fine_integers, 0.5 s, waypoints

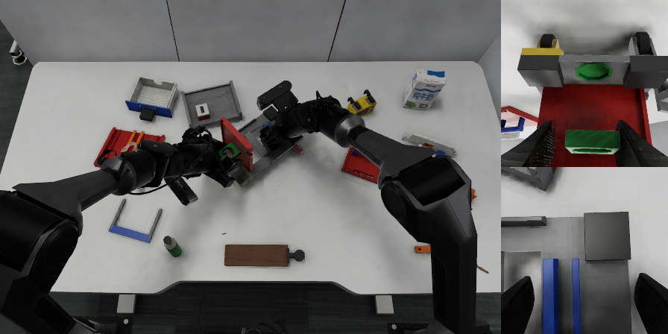R 468 -38 36, 37 32 -87, 65 -76 0, 73. L 364 70 95, 44 -54 -71, 77 64 -1, 42. Camera -14 16 840, 43 1 -90, 2 -100 0
46774,-3760,3638,-27041,-9895,-7084,7285,36402,6982,9462,10186,21856,-4323,4214

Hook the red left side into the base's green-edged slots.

45851,-4535,5500,-27043,-9891,-7084,7482,36394,7638,10288,10020,21856,-4134,4181
